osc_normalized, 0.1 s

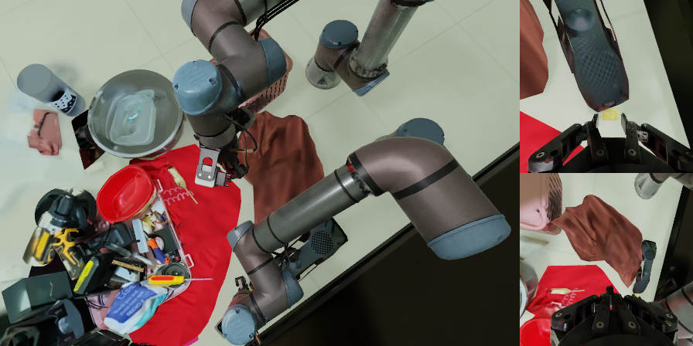R 541 31 292, 6 24 -97, -22 95 22, 0. L 696 338 16, 0 0 -100, 26 97 0, 50. Camera 566 208 956, -13 -20 -97, -85 53 0

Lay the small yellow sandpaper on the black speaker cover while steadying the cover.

[0.000, 0.000, 0.000, 0.000, 0.000, 0.000, 0.99, 0.000, 0.001, -0.005, 0.000, 0.000, 0.000, -0.14]
